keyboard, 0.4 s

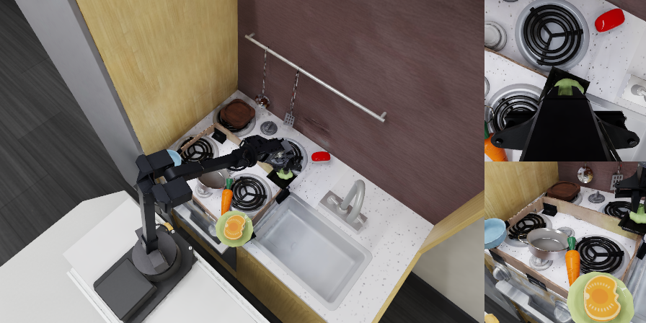R 112 783 445, 19 95 24, 93 -10 -34, 14. Camera 946, 1 86 51, 100 -1 0

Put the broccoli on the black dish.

> d1 f5 z14
